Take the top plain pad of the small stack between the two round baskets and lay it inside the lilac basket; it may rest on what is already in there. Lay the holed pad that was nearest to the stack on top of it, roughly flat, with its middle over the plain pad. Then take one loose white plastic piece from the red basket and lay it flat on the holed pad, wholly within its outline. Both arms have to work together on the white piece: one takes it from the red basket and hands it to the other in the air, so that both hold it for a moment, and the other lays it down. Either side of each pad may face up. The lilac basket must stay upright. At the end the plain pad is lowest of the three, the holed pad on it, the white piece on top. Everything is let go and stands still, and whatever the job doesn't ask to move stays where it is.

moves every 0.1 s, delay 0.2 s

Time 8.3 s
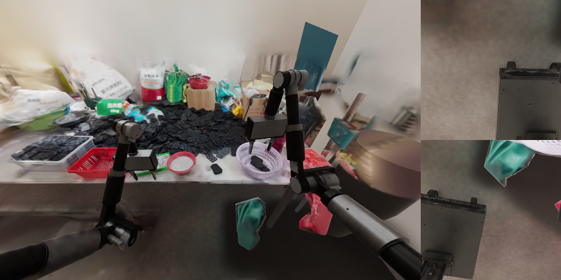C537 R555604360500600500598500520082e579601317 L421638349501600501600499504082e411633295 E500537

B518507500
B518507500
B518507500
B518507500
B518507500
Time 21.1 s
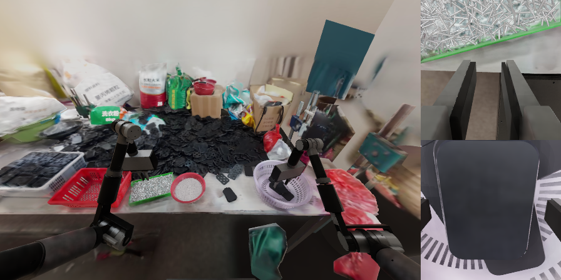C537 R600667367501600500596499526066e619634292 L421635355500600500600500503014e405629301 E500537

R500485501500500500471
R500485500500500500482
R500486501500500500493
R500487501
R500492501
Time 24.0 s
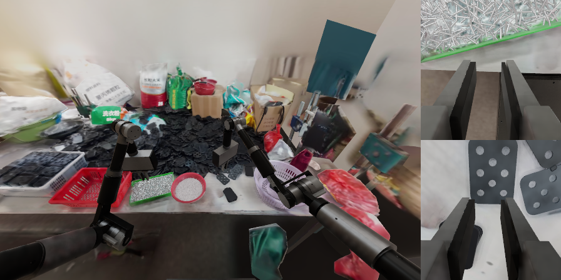C537 R520652384500600500575500566014e567606315 L421635355500600500600500503014e405629301 E500537

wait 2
R499515501e499503498
R498546504e498511493
R498568502e498516489
R500558498e498513491
R501526497e498505496
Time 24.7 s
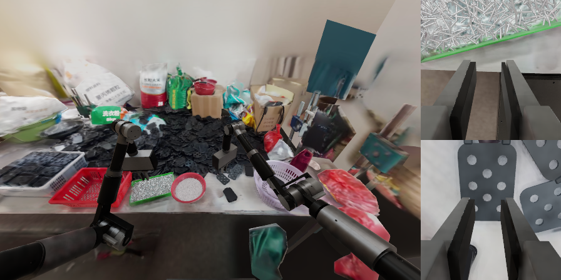C537 R520664386500600501576500565014e568608314 L421635355500600500600500503014e405629301 E500537

R500505499
hold
hold
hold
hold
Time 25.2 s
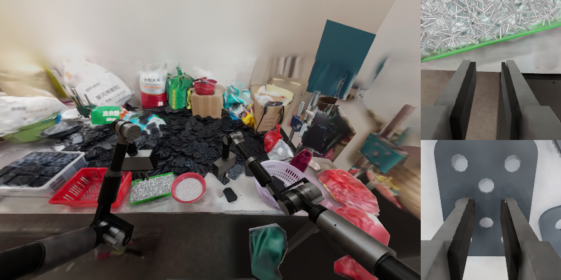C537 R520675386500600500576500566014e567611311 L421635355500600500600500503014e405629301 E500537

R500503500
R499506499
R499505499
R500504499
R500504500
R500504500
R499502498
R498502496
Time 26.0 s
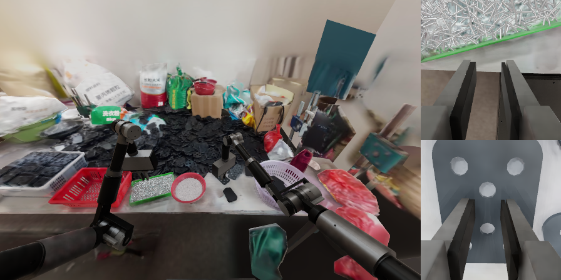C537 R520676386500600500576500566014e567612311 L421635355500600500600500503014e405629301 E500537

R498502495
R498501496
R498501496
R499502496
R499502497
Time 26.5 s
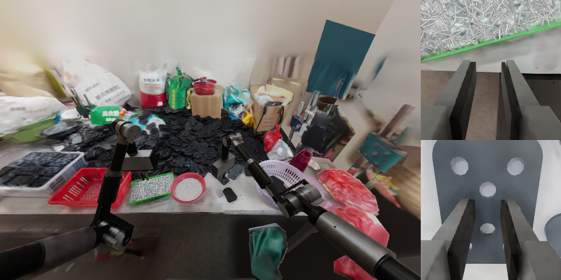C537 R519676385500600501575499566014e567613310 L421635355500600500600500503014e405629301 E500537

R499501497
R499501496
R499502497
R498501497
R499501497
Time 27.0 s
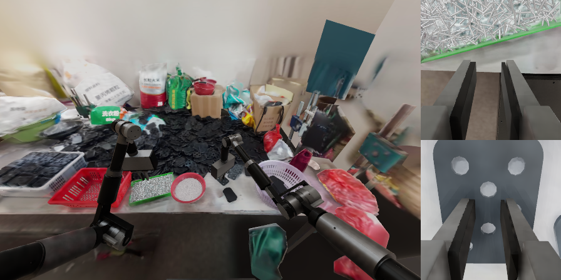C537 R518676384500600501575499566014e567614309 L421635355500600500600500503014e405629301 E500537

R499502497
R499501497
R499501497
R498502496
R498501497
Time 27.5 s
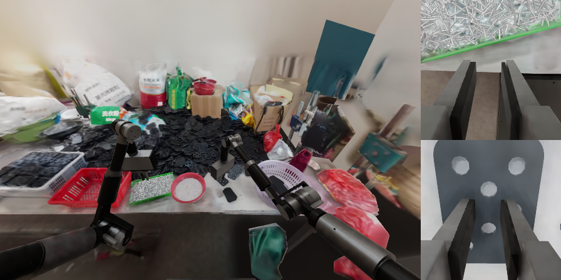C537 R518676383500600501575499566014e567614309 L421635355500600500600500503014e405629301 E500537

R499501497
R500502498
R500502499
hold
hold
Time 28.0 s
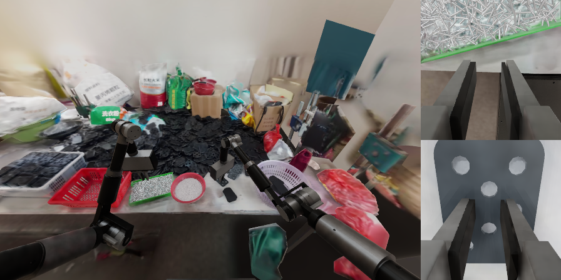C537 R517676382500600501575499566014e566615309 L421635355500600500600500503014e405629301 E500537

R500495499
R500490499
R499494502500500499523
R498498505500500500523
R497499506500500500507
R498500505500500500525
R497500504500500500525
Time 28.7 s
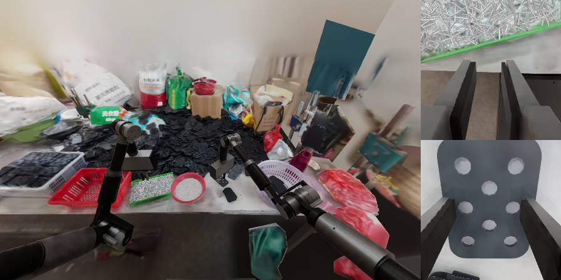C537 R517675382501600500575500566037e566613309 L421635355500600500600500503014e405629301 E500537

R498500504500500500507
R498499504
R499499503
R499500501
hold
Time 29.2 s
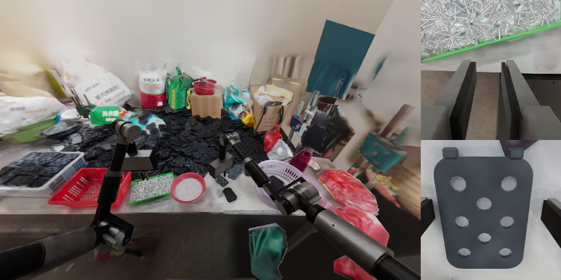C537 R516675384501600500575499566062e564610311 L421635355500600500600500503014e405629301 E500537

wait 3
R500501500
R500503500
R500503500
R500503500
R500503500
R500503500
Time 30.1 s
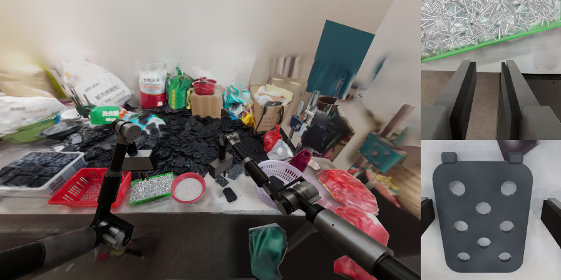C537 R516676385501600500575499566062e564610311 L421635355500600500600500503014e405629301 E500537

R500502500
R500502500
R500503500
R500503499
R500502500
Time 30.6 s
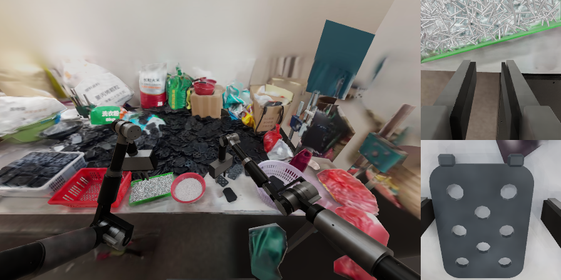C537 R516677385501600500575500566062e564610311 L421635355500600500600500503014e405629301 E500537

R500503500
R500503500
R500503500
R500503499
hold
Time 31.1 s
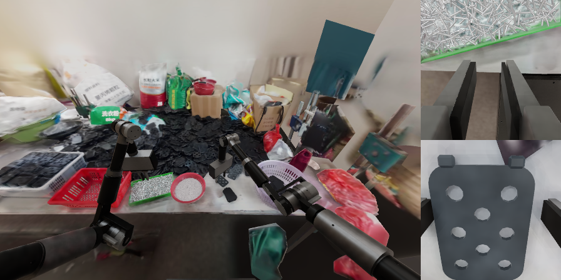C537 R515677385500600500575500566062e564610311 L421635355500600500600500503014e405629301 E500537

hold
hold
R500501500500501500495
R500501500500501500495
R502503498499501499494
R501500499500501500494
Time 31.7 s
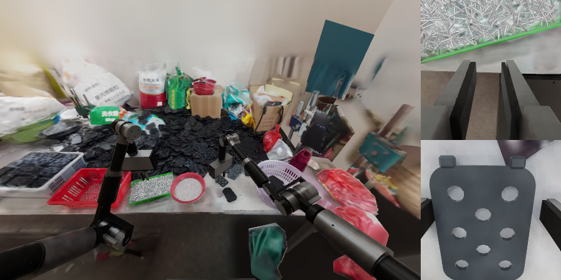C537 R515677385500600500575500567059e564610311 L420635354500600500600500503014e405629301 E500537

R502501498499501499494
R501500499499500500494
R500500500500500500495
R500500500500500500495
R500495500500500500507
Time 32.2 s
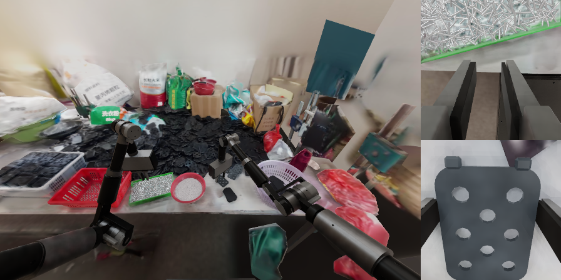C537 R515677385500600500575500566054e564610311 L421635355500600500600500503014e405629301 E500537

R500489500
R500488501
R500493501
hold
hold
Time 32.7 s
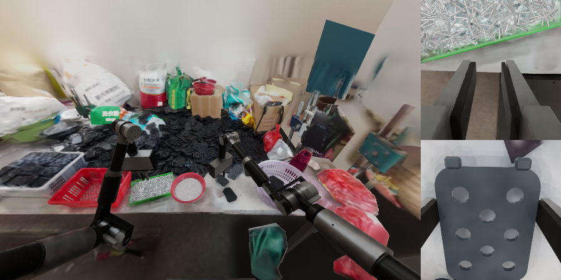C537 R515674384501600499575500566054e564610311 L421635355500600500600500503014e405629301 E500537

hold
R505494501500501500500e504501501
R518477503499504501500e512501504
R535457506499507502500e523500508
R551439505499509503500e533499512
R564429500499510503500e539498513
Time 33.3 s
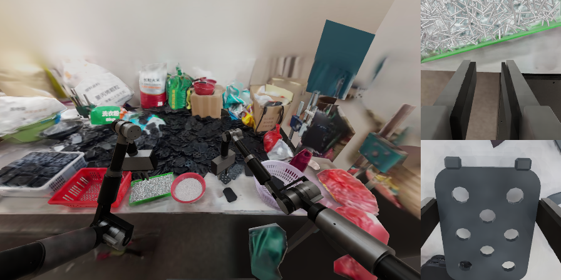C537 R521667384500600498577501563054e568609313 L421635355500600500600500503014e405629301 E500537

R572426494500511502500e542497512
R572430486500511501500e541496510
R565439481501510501500e538496507
R551454482501508501500e530497505
R532474488501505500500e518498502
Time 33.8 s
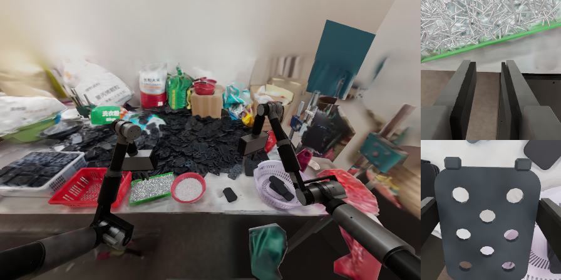C537 R554630380496600496588506548054e586608318 L421635355500600500600500503014e405629301 E500537

R512490496e507500501
R502498499
hold
hold
hold
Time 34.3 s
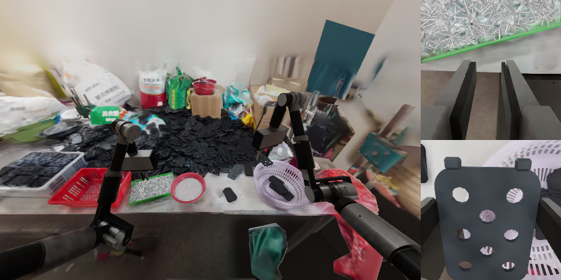C537 R566620376495600498590505542054e595609318 L421635355500600500600500503014e405629301 E500537

R509515502500501500500e507510494
R532552503500506500500e523533479
R558591497500510499500e540555458
R575608485500511497500e548562443
R574598476499510495500e545552441
R552565478499506496500e530532457
R523527489499502498500e513513481
